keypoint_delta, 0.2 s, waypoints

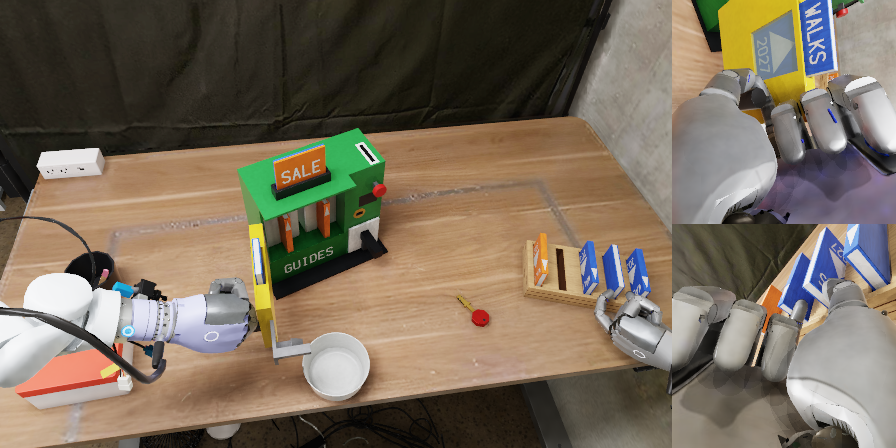R 533 813 497, 14 1 99, 99 4 -14, 23, tips -61 -144 229, -58 -175 230, -30 -142 132, -9 -145 129, 10 -152 121. L -159 713 422, 12 48 87, 99 -1 -14, 0, tips -47 170 208, -49 176 211, -24 157 120, -4 160 116, 15 165 107. Camera 876, 0 77 64, 100 0 0

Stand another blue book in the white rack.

R505498523523499497478498503t504492497i502506498r500500500 L498504498495503498495503498t500500500l500500500
